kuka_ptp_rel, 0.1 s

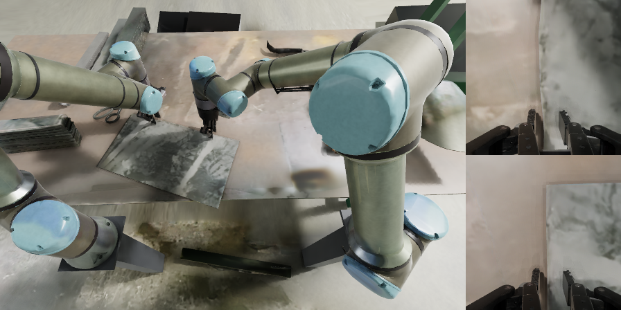R joints 130 -57 94 -128 -91 -29, 405 77 24, 0 0 -100, -94 33 0, 30. L joints 60 -74 121 -139 -90 -99, 488 318 24, 0 -1 -100, -94 33 0, 30. Camera -139 6 745, 52 -1 -86, -3 -100 0

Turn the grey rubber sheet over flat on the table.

R: GRIP(29.8)
L: PTP_REL {A1 0.01, A2 0.08, A3 0.01, A4 -0.08, A5 0.00, A6 0.01}
L: GRIP(30.1)
